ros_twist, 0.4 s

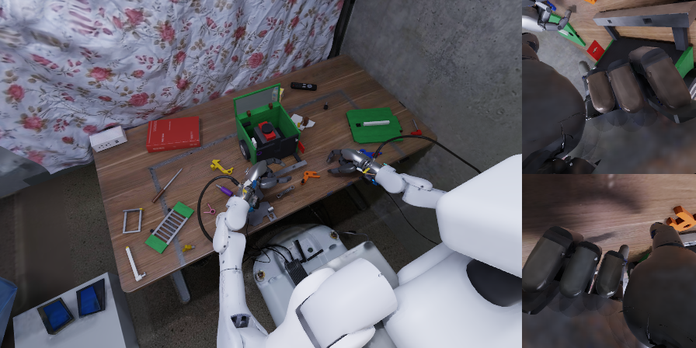R 424 -190 30, 26 44 -86, -86 52 0, 39, tips -66 -137 233, -65 -187 232, -25 -142 141, -5 -144 132, 11 -151 128. L 426 42 144, -26 -83 -49, 96 -16 -23, 55, tips -76 133 218, -79 201 221, -35 149 126, -22 154 116, -3 163 109. Camera 30 341 963, 46 -23 -86, -45 -89 0

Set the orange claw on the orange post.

right_twist: {linear: {x: -0.001, y: 0.000, z: 0.000}, angular: {x: 0.00, y: 0.00, z: 0.00}}
right_gripper: {position: 0.042}
right_thumb: {thumb_x: 0.000, thumb_y: 0.000, thumb_z: 0.000}
right_index: {index_x: 0.000, index_y: 0.000, index_z: 0.000}
right_middle: {middle_x: 0.000, middle_y: 0.000, middle_z: 0.000}
right_ring: {ring_x: 0.000, ring_y: 0.000, ring_z: 0.000}
right_little: {little_x: 0.000, little_y: 0.000, little_z: 0.000}
left_twist: {linear: {x: -0.016, y: -0.088, z: -0.061}, angular: {x: 0.57, y: -0.33, z: -0.27}}
left_gripper: {position: 0.044}
left_thumb: {thumb_x: 0.006, thumb_y: 0.014, thumb_z: -0.001}
left_index: {index_x: 0.008, index_y: -0.017, index_z: 0.000}
left_middle: {middle_x: 0.000, middle_y: 0.000, middle_z: 0.000}
left_ring: {ring_x: 0.000, ring_y: 0.000, ring_z: 0.000}
left_little: {little_x: 0.000, little_y: 0.000, little_z: 0.000}
